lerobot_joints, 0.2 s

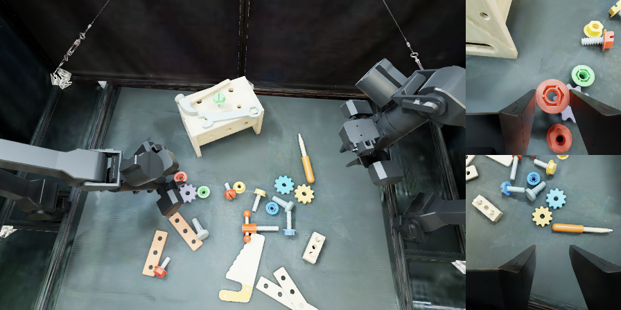R joints -27 71 71 -79 -16 -53, 109 -260 193, -9 33 -94, 97 25 -1, 33. L joints -8 79 37 -12 -16 -20, 89 140 62, 34 -53 -77, -84 -54 0, 32. Camera -182 -18 793, 43 2 -90, 5 -100 0
{"right_j1.pos": -26.5, "right_j2.pos": 71.0, "right_j3.pos": 71.4, "right_j4.pos": -78.9, "right_j5.pos": -16.3, "right_j6.pos": -52.9, "right_grip.pos": 39, "left_j1.pos": -8.3, "left_j2.pos": 79.2, "left_j3.pos": 37.2, "left_j4.pos": -11.5, "left_j5.pos": -15.6, "left_j6.pos": -20.0, "left_grip.pos": 37}

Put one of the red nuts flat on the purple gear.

{"right_j1.pos": -26.5, "right_j2.pos": 71.0, "right_j3.pos": 71.4, "right_j4.pos": -78.9, "right_j5.pos": -16.3, "right_j6.pos": -52.9, "right_grip.pos": 39, "left_j1.pos": -14.8, "left_j2.pos": 71.1, "left_j3.pos": 31.2, "left_j4.pos": -13.7, "left_j5.pos": -15.7, "left_j6.pos": -20.2, "left_grip.pos": 31}
